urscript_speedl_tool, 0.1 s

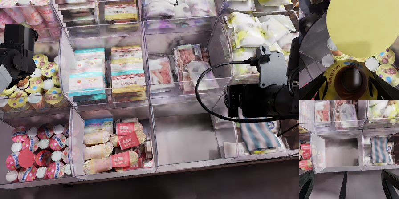R 238 443 219, -3 88 47, 100 0 6, 98. L -441 574 377, -66 66 35, 52 8 85, 61. Camera 945, 1 90 44, 100 -1 0

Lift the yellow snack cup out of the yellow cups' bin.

speedl(in_tool([0.000, 0.000, 0.000, 0.00, 0.00, 0.00]), a=5) # right
rq_move(0) # right
speedl(in_tool([-0.047, 0.029, -0.134, -0.43, 0.28, 0.46]), a=5) # left
rq_move(107) # left
